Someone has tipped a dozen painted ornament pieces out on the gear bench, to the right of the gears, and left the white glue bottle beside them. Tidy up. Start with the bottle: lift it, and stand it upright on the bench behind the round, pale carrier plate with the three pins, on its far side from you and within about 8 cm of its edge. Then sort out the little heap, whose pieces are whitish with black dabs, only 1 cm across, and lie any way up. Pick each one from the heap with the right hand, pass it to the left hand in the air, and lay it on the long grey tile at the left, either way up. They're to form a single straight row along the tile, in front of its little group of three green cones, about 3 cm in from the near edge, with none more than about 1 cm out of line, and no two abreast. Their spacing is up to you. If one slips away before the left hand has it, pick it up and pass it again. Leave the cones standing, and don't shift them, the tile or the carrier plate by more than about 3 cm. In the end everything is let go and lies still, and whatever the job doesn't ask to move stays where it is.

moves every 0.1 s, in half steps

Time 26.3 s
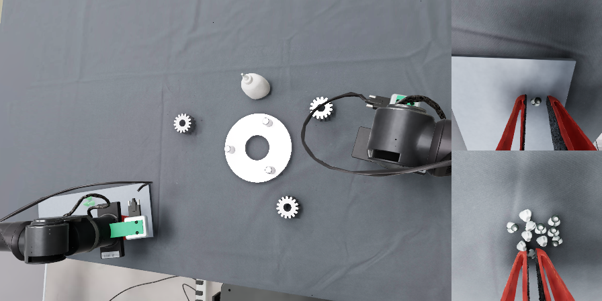C568 R510676260500600500595500470008 L378672227500600500512500401020

R498470498 L502476502498502500500
R498450500500500502493 L502464502498504498500
R472442502507496512493 L513462509483516491500
R450446499511496521493 L521468509469526486500
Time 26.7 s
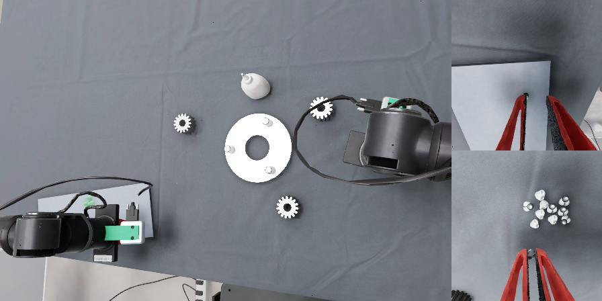C568 R504669258493600501596507472008 L381667225504599488502488401020

R411448483514492539493 L534470526458534470500
R386448475517488549493 L550470527445542455500
R374452467515488555493 L554470537449532445500
R370456464513486557493 L562470534452524437500
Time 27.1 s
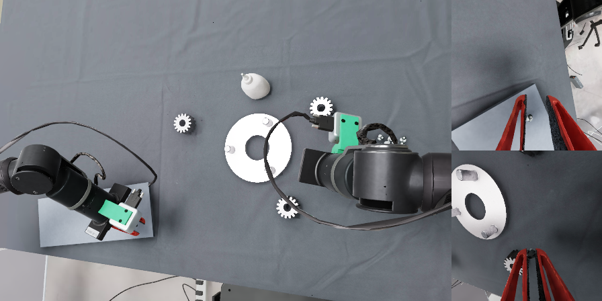C568 R482660254462592509590540480008 L389661227523585453468461414020

R367464458509486558493 L562470528462510432500
R365470456508486560493 L564472528468498430500
R361474454508484562493 L557474523476486431500
R361480452506484560493 L557478521482476433500
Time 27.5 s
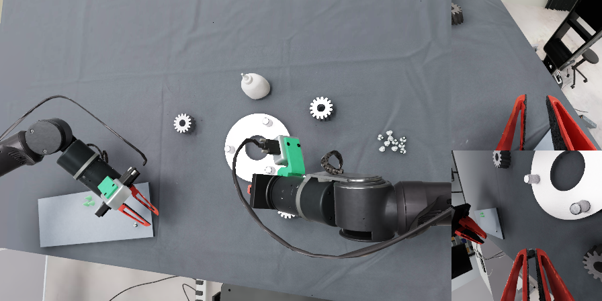C568 R451652246422561510561579494008 L403653233562545436444469423020

R381488459501486552493 L555478519490464440500
R396492462501488544493 L555480521497454448500
R435498478500492526493 L551478517506448458500
R465500486499494512493 L545478515510442469500
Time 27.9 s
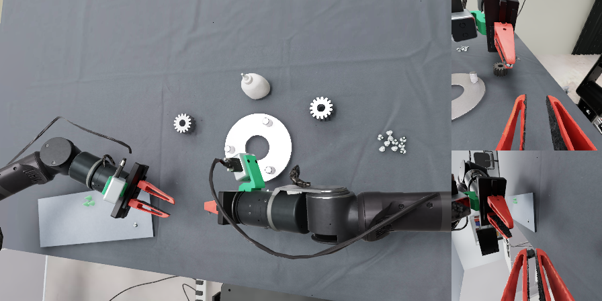C568 R434650239408538504538592499008 L417648238591518463464491407020

R488498499 L541478512511446483500
R498500506 L535482510512450493500
R502500506 L528490504508466498500
R502498506 L524498497502482502500
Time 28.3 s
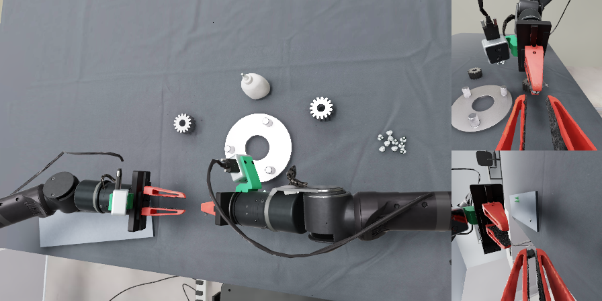C568 R433650239407537504537593498008 L425645240599514493493500400020

R504498506 L522506499500492502500
R504498506 L524506497
R504500506 L520506499
R502500504 L514504499
